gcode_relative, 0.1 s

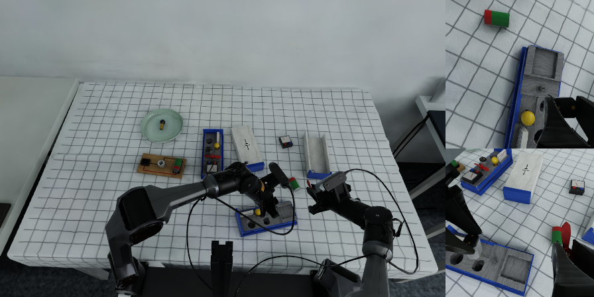R 237 -245 167, 65 44 -62, 55 -84 -1, 13. L 202 -124 128, 6 -48 -88, -88 -43 18, 24. Camera -133 21 928, 55 2 -83, 5 -100 1

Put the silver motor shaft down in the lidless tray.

T1 G91 G1 X0.0 Y0.0 Z0.0 A0.0 B0.0 C0.0 S4.9
T2 G91 G1 X-1.8 Y0.2 Z-3.1 A0.9 B0.1 C-1.3 S17.9
